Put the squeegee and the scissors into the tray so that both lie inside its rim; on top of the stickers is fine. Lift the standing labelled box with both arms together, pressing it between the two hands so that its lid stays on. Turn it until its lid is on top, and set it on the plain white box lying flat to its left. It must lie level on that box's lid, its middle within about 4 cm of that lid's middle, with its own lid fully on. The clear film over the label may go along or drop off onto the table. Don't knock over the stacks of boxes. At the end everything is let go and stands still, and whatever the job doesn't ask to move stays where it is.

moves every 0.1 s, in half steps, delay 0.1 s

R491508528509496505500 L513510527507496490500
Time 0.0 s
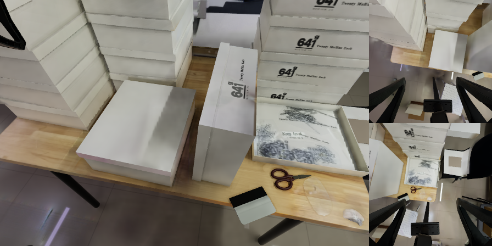C550 R603538308503589546600500493098 L424537316500588547600502497098

R482518555516490510500 L525518553513494481500
R456536589527480520500 L552536582520490462491
R433548611535472528500 L577550599524490447491
R409562613538464535500 L601564598520490433489
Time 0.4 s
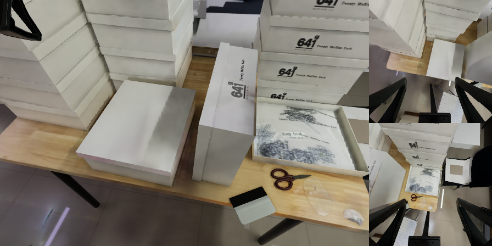C550 R602541320499582558600503498098 L427540328505581558600494500092

R396568604537458540500 L612572589516492426493
R386574586535454541500 L622576577509496421490
R380576574533450542500 L625582565503500417493
R375578554530446541500 L632584551496508416490
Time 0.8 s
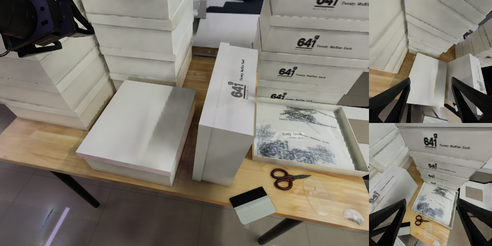C550 R589552341475561575597513522098 L442550347527564572593463498078

R374580541527444538500 L635588538490512417493
R373582522525440535500 L638590526483520417490
R374584510524438533500 L637592515478524420493
R379584492521436530500 L637592500471530423493
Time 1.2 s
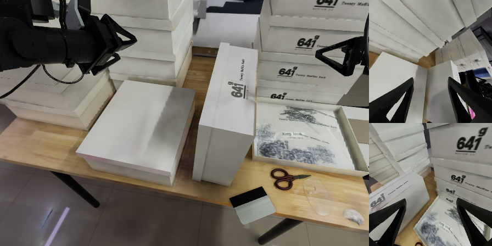C550 R572564352446536577584517551098 L462563358554543573571430489066

R381586481519434526500 L636592489467536425500
R386582465520432524500 L634588475463542429500
R390582454518430520500 L631590463457546436500
R401582438516430515500 L622584450454550444500
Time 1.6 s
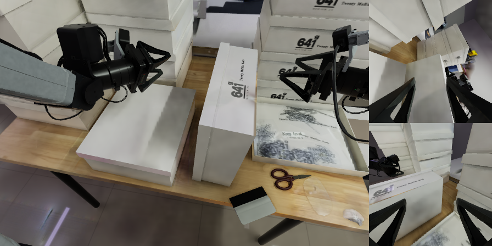C550 R555576352422514561562510578098 L483577360577522559538409483061

R410576430517432512500 L613576440455552450500
R430554436513442509500 L588556443460546461500
R446540446507452506500 L570536452465540472500
R466512470504468505500 L544506475479528483500
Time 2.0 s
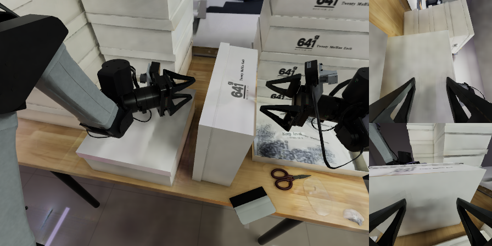C550 R543589343407504535535503593098 L499591352592510537513401495061

R479496488505480502500 L527488492490518489500
R487490500504490503500 L517482499499510494500
R491490504503492501500 L514486502502508495500
R492492506503494501500 L512488503505506496500
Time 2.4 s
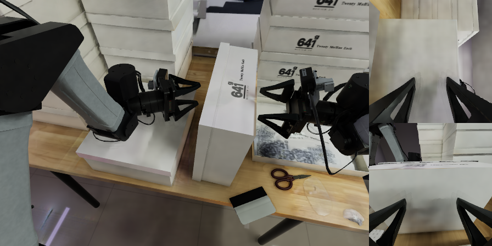C550 R540591340404503527527502596098 L501592350595508530508400502061

R490492507 L512488503505506496500
R491494504 L510492502
R495498503 L507494501
hold
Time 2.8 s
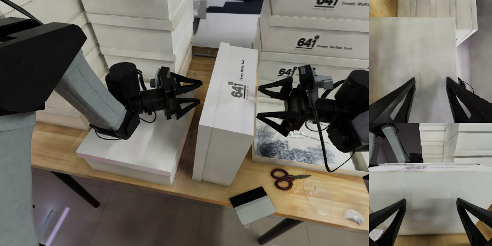C550 R539590340403502525525501597098 L503591350596506528506400501061

hold
hold
hold
R483500506 L518502496
R465498510 L535502490
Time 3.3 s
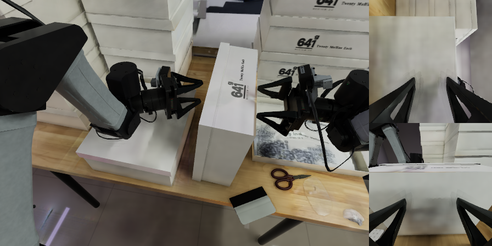C550 R539590340403502524524501597098 L503590350596505528505400500061

R460496508 L543504482498504501500
R468496506501502502500 L538502478498508501500
R474494501501500502500 L532500474498510501500
R468490497503498501500 L542500463498516501500
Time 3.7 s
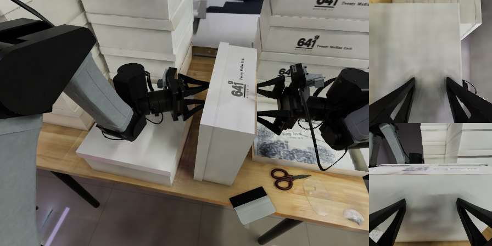C550 R535589341403502523523501597098 L508590348597505526505400500060

R466472498 L540480463500516500500
R466454498 L539460464502516499500
R466428498505496502500 L536434463502516499500
R465402496512496501500 L535408462505516497500
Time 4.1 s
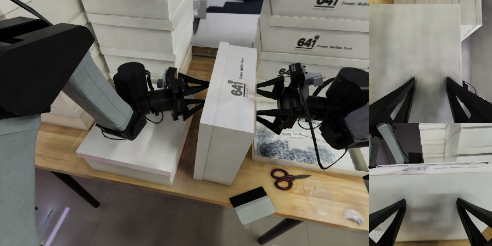C550 R535589341403503523524505597098 L507590349596507527506400502060

R465372487516494501500 L534378451510518498500
R466352479521494501500 L535358442514520498500
R466342465523494502500 L531346430518520500500
R465344454523494502500 L531346419517520503500
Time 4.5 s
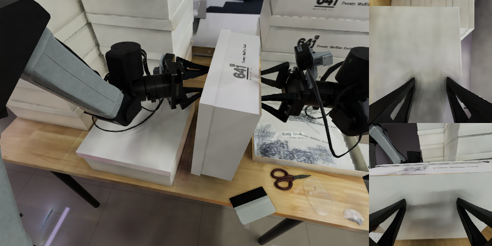C550 R534576341403504523524508597098 L507577348595510528508401506060

R458356447521494503500 L524352414520522515500
R451366443521496503500 L517358413523522525500
R439394449519496502500 L507378421531524534500
R430412455520496504500 L501400431538526539500
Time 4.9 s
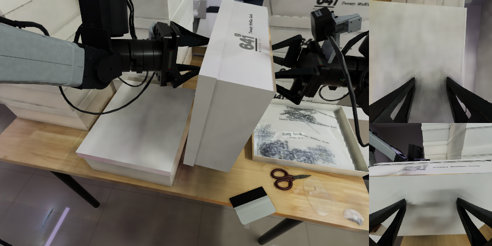C550 R531559336402503522522505597098 L504557342593523529520403511060

R423436468521498503500 L492432446538528544500
R416448475520500504500 L489452457536528545500
R410458487522500505500 L486474469536528543500
R405466496524500509500 L483494477533528542500
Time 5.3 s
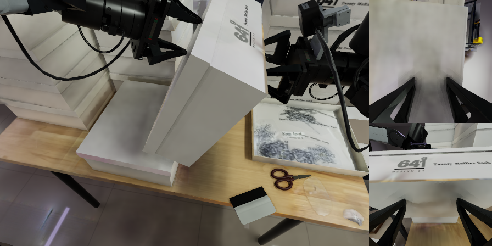C550 R522556333402503522522504598098 L496546339584545530546412504060

R397476506525498510500 L477516484527528543500
R393480512523498511500 L473532490522526543500
R388476515523500516500 L468542493517526541500
R383468515525500519500 L464548493512526541500
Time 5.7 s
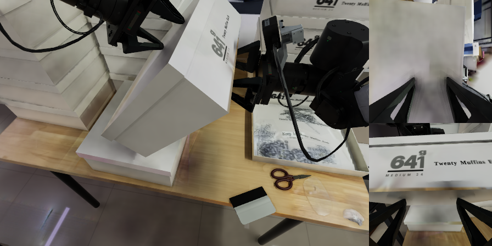C550 R509563335402501522522501598098 L487546340570562534568427494060

R377462516523500520500 L454556495510524535500
R372460518524500522500 L446566499506524532500
R373460517524500524500 L446578497502522528500
R377464516527500525500 L446592494498522525500
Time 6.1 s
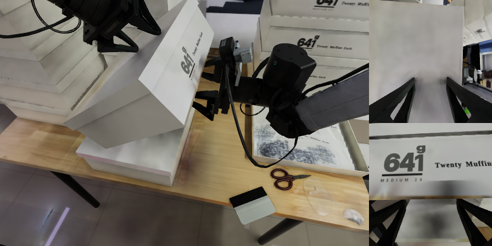C550 R492573339403498522522501597098 L474551343556573538582444488060

R401476511525500521500 L465610486495520522500
R420488504525498519500 L480628476491518519500
R446490499523498516500 L497624470490516516500
R459486497522498514500 L502614466487512510500
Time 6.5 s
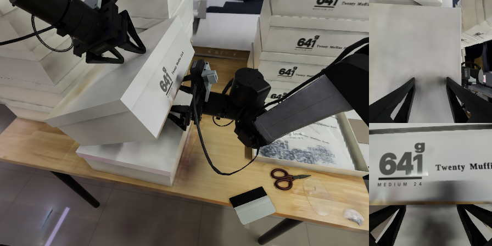C550 R480587342403496524524502597098 L465562346547578541588456483060

R470476497518498511500 L509592467490510511500
R478476499518498509500 L514578469491508513500
R485486496514498502500 L514570469493504519500
R491496495511498499500 L513564472495502522500
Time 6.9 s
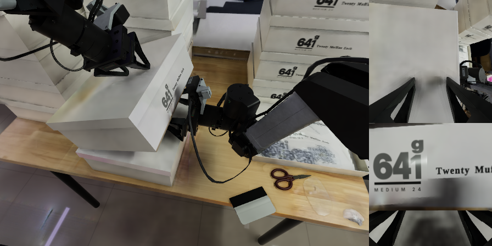C550 R479597342403498524524503597098 L467570346545579542589460479060

R497504495508498494500 L510556475497498526500
R501520493504498489500 L513552476497498526500
R506532493501498484500 L513538476495496522500
R511542490501498479500 L510522475496496520500
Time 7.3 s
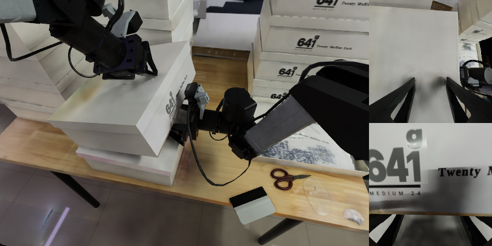C550 R479603342403504524524504597098 L470573346536582545593471477060

R522536490502498475500 L487490467496496515500
R531524490503500472500 L460458457497494512500
R541514489500500471500 L434424438508508516515
R550518485498500472500 L418396424520522519515
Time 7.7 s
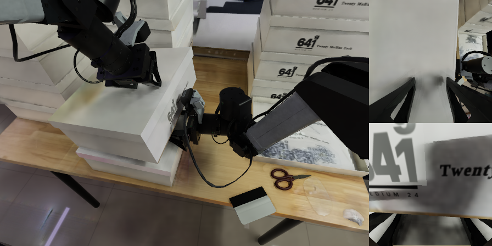C550 R479609341404517521522503597098 L471574339531587538594476477064

R556518487500502480500 L406394416531536523523
R561518489501502488500 L407412413533544529516
R564520490501502493500 L427442424526544528515
R566522489499504494500 L443468434516540525509
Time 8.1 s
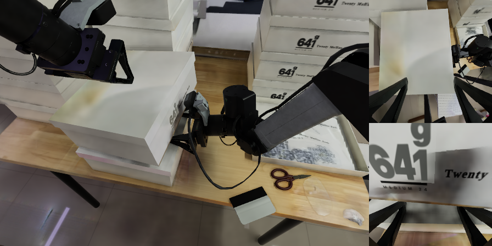C550 R484611338405526520521501598098 L457558325528585544592489462092

R572524488497504495500 L465494459508528518500
R576528487497504495500 L481502478505518511500
R585524483497504495500 L491506485503510505500
R590520480497504493500 L491508485
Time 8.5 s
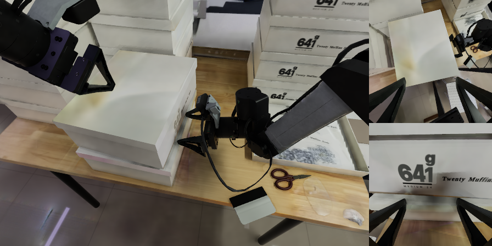C550 R492613337406526520521501598098 L453555320527585545586499450098

R565502487 L489508485
R532476494507500501500 L489508485
R512464497511498504500 L491508486
R509466496510498502500 L495508489
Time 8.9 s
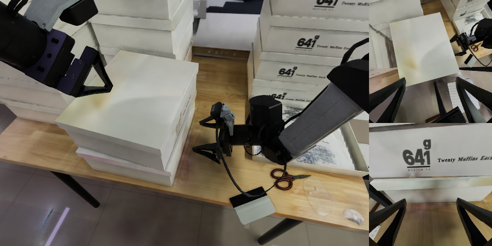C550 R501619335407530521524505597098 L452555319527585546586500449098

R510468498508498503500 L497506495
R510468498508498503500 L498504496
R509474500507500501500
R508486503
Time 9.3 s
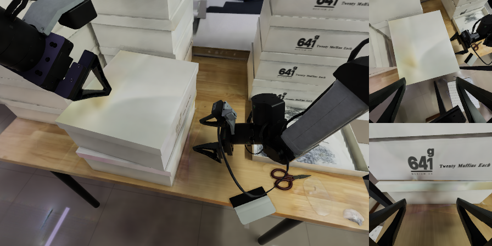C550 R501616335406529521522503597098 L452556319527585545586500448098

R505496502
R503502501
hold
hold
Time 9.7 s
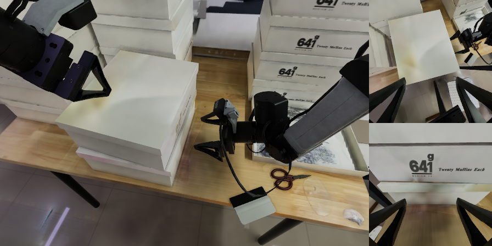C550 R502615335406528521522501597098 L452556318527585545586500448098

hold
R509496491500496491500
R518492481502492481500
R526478470510486469500
R530468466517480461500
R539476455517474452500
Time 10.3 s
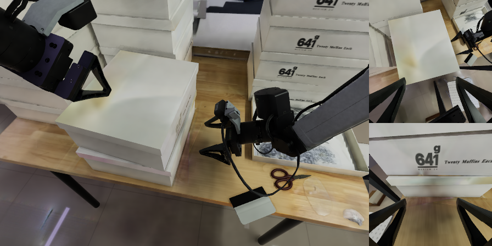C550 R506615330411542514519506598098 L452556318527585545586500448098

R545492450516472444500
R551508448516470440500
R549508453520468438500
R543504464525466440500
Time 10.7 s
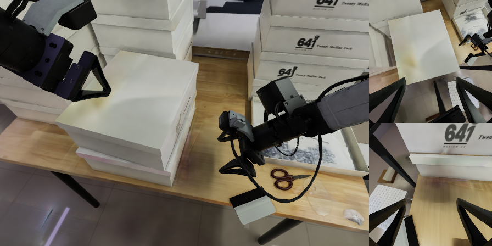C550 R516616315428569498507510599098 L452556318527585545586500448098

R538502467528464441500
R538508469529464440500
R544514466529466440500
R547518465528466438500
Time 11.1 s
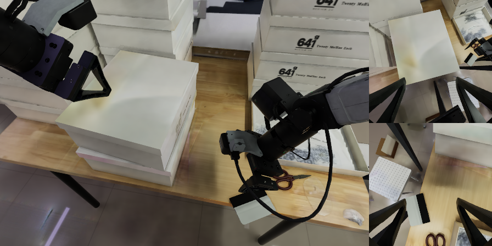C550 R524617305454588492491505599098 L452556318527585545586500448098

R556526454525468435500
R563536446520470433500
R567542445518472434500
R551552467515480451500
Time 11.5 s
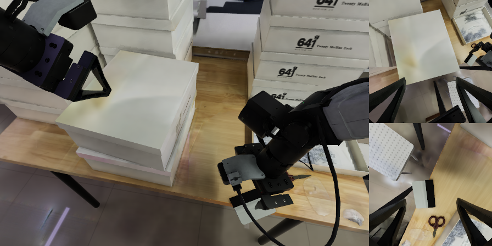C550 R531621295483598495474500597098 L452556318527585545586500448098

R535560486512488468500
R525548497506494480500
R523540492499496483500
R515526489498496486500
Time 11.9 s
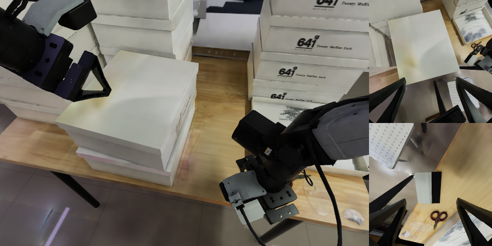C550 R535626293496600501469498595098 L452556318527585545586500448098

R511524490497496488500
R510522489497496488500
R510522489498498490500
R507516492498498492500
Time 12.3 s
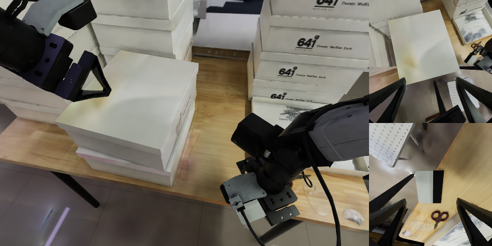C550 R536627293499600501468499595098 L452556318527585545586500448098

R505510496
R501506497
hold
hold
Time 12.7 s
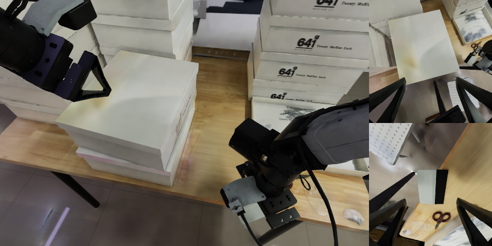C550 R537629292502600500467501594098 L452556318527585545586500448098

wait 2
R498520501
R496542502500504500500
R499554498
R506556493
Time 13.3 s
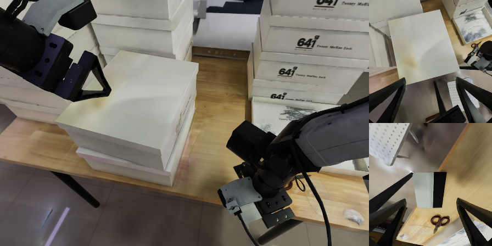C550 R535633293501600501467499594098 L452556318527585545586500448098

R506544493
R506534495
R506524495
R505520496
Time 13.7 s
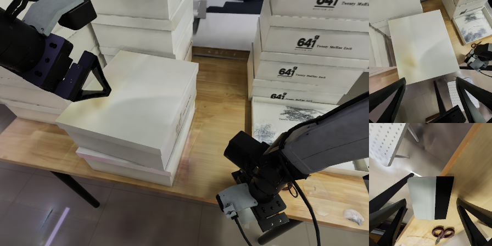C550 R535640292502600500468500595098 L452556318527585545586500448098

R506514495
R506512495
R507512492
R507512492
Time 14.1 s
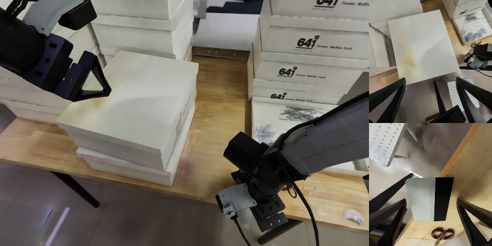C550 R535641293501600501468499595098 L452556318527585545586500448098

R507512492
R507512492
R507512492
R507512492
R507512492
R507512492
R507512492
R508512494
R508512494
R507512492497502499460
R507512492497502499460
R511510486493502499460
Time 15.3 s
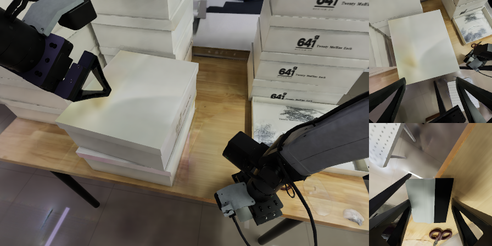C550 R534641294500600504468496595074 L452556318527585545586500448098

R514510482492500497460
R514510482492500497460
R514510482492500497460
R496474502500500504490
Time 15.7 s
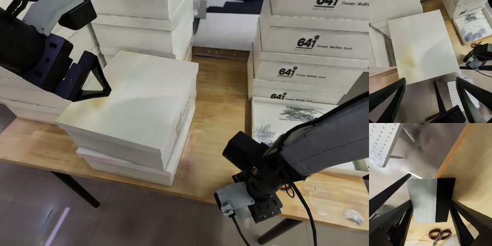C550 R534641295500600504468496595071 L452556318527585545586500448098

R478438519509500514490
R466384531514502520490
R452336549522502527490
R483354552512522516490
R513392551499542507490
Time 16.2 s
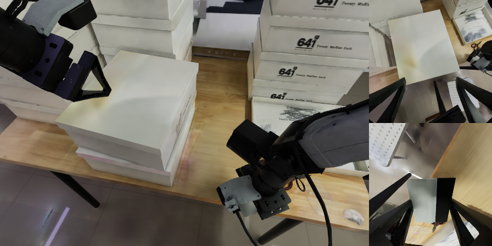C550 R534628295499600506469494595071 L452556318527585545586500448098

R541444549491560500490
R546470556493570499490
R531476572500574504490
R525482581503576505490
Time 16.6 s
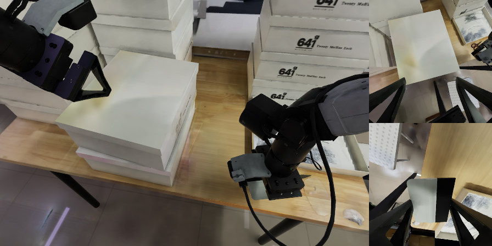C550 R543621300505600499496501600071 L452556318527585545586500448098

R521482587505576506490
R520480590508576507490
R522480589508576507490
R524480588508578507490
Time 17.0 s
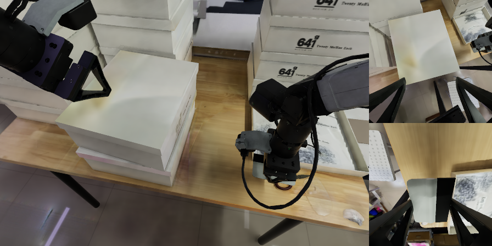C550 R549622311505600497534501594071 L452556318527585545586500448098

R526480589507578506490
R526480589507578506490
R526480589507578506490
R527480591510578507490
